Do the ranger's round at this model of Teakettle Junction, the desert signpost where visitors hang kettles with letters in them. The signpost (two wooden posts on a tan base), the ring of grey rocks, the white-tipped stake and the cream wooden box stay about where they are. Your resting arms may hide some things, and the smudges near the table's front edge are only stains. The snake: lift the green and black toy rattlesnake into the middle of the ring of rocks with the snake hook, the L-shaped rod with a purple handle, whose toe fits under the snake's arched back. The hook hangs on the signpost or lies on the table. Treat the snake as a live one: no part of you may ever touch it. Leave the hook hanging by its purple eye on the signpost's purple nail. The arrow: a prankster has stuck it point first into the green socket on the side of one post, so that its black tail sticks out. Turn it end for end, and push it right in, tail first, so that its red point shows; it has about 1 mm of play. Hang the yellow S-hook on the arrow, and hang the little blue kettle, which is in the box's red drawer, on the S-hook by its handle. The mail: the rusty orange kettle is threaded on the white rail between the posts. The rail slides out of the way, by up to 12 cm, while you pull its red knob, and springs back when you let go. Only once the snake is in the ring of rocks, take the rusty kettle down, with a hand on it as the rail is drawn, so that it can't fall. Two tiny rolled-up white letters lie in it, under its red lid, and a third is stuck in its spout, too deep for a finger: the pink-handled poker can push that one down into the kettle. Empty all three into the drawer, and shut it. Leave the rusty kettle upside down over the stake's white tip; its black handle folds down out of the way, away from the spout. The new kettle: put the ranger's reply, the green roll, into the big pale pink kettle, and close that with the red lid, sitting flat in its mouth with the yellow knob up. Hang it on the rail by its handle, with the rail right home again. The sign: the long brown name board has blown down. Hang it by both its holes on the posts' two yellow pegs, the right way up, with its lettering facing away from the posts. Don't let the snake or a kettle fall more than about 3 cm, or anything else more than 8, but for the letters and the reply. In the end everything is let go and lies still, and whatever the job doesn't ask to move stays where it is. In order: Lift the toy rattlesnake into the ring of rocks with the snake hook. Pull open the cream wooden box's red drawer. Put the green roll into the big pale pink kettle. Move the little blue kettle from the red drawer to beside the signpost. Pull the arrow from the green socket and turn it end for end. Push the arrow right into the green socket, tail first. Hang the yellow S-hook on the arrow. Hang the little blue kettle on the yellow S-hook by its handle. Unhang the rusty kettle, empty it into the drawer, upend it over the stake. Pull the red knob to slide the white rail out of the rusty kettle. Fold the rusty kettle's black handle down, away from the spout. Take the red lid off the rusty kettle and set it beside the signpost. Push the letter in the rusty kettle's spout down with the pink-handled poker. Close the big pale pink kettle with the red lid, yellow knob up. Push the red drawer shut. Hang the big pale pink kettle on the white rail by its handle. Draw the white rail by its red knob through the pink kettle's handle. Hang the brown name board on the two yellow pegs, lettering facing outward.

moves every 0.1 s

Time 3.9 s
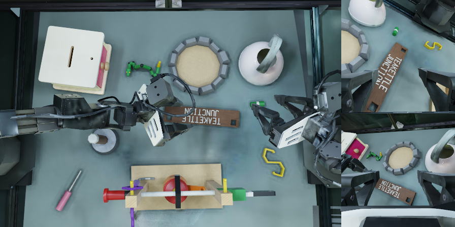C583 R554663276449557565414461468063 L513687271584554504472536589062

L497497496497496503468
L494493490495492506468
L492486485492488508480
L492478478490488509500
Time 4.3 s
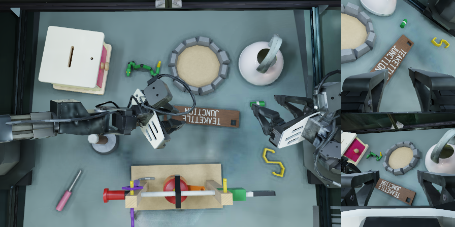C583 R555663276449557565414461468063 L509688269577563509458539582031

L493473480488488509500
L493472482487488509500
L492472483485489510500
L493471483485491510500
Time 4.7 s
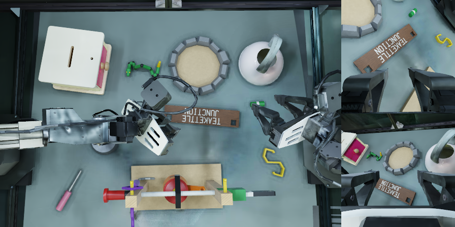C583 R555663276449557565414461468063 L505684265566575510441543569031

L493471483484493510500
L493472483483494510500
L492472484482494510500
L492472486482494510500
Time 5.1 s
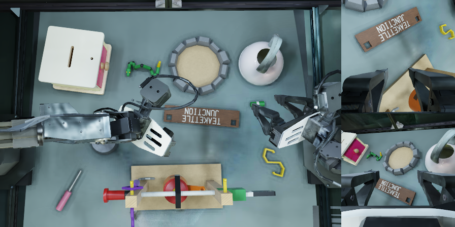C583 R555663276449557565414461468063 L500679258551586499428544554031

L492471489482495509500
L492471489482495509500
L492472489482495509500
L492473489481495509500
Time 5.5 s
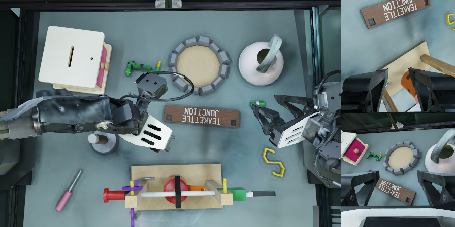C583 R555663276450557565414461468063 L495673254538591483418542539031

L492476489481495510500
L492478489481496511500
L492479489481496511500
L492478489481496511500
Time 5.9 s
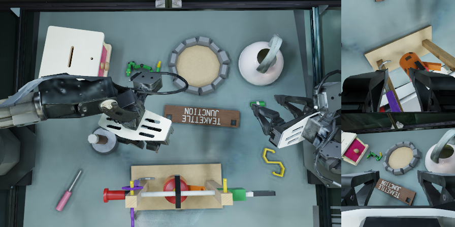C583 R555663276450557565414461468063 L490667250524589462409535523031

L492479489481496511500
L492478489480496511500
L492478489480496511500
L492478489480497511500
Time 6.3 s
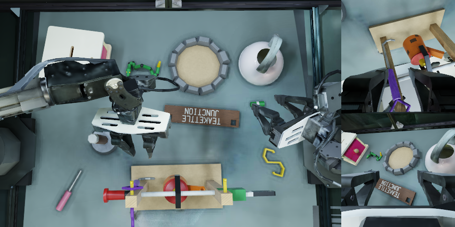C583 R555663276450557565414461468063 L486661246513581443403523511031

L493478490480497511500
L494478491480497511500
L494480491480497511500
L494481492480497511500
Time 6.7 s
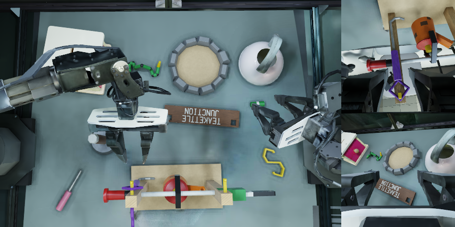C583 R555663276450557565414461468063 L482657243504567426400508503031

L496483493481497510500
L498484495481497510500
L500491493488498506500
L501496491493499502500
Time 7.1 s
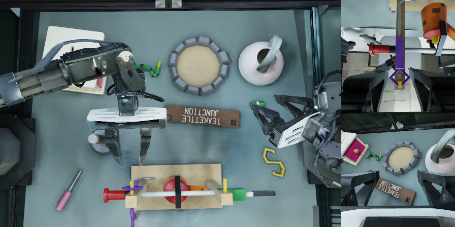C583 R555663276449557565414461468063 L481654241500554416400498499031

L502499490
L501501489
L501501488
L500501487
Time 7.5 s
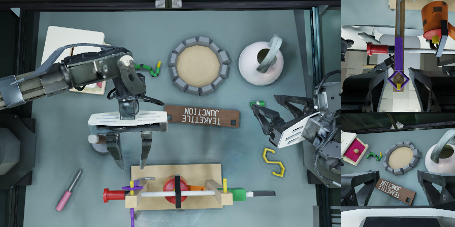C583 R555663276449557565414461468063 L481655239500553415400497498031

L500501488
L500499490
L500497493
L499496495
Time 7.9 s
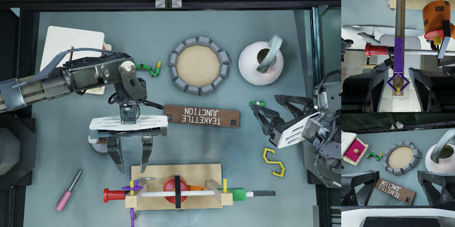C583 R555663276449557565414461468063 L481656237500552415400496498031

L500496496
L500495496
L500495496
L500495496
L500495496
L500495496
L500495496
L500495496
L500495496
L500495496
L500495496
L499498490
L499500486
L499501484
L499498487
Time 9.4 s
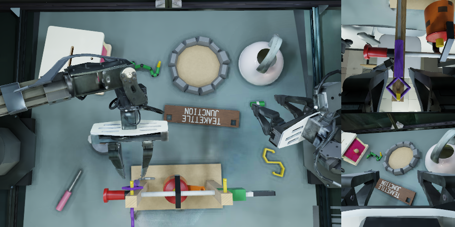C583 R555663276449557565414461468063 L481658235500552415400495498031

L499497489
L499497490
L500497488
L500496488
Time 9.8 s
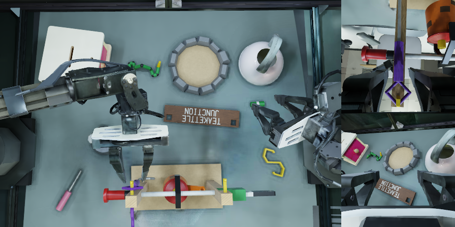C583 R555663276449557565414461468063 L481660233500552415400495497031

L499496487
L499495490
L499494493
L499492495
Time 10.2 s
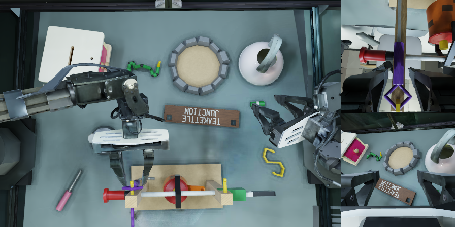C583 R555663276449557565414461468063 L482661231500552415400495498031

L499492495
L499492495
L499492495
L499492496
L499492496
L499494497
L499494497
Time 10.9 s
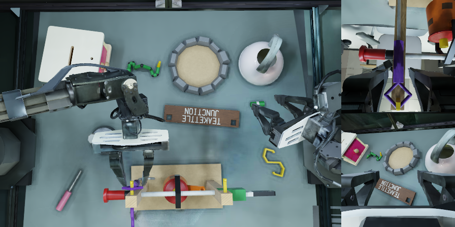C583 R555663276449557565414461468063 L482660230500552415400496498031

L499494497
L499496497
L499497498
L499497498
L499497498
L499497498
L500496498
L500497499
L500497498
L500497498
L499496498
L499497499
L500497499
L500497498
L499496498
L499494497
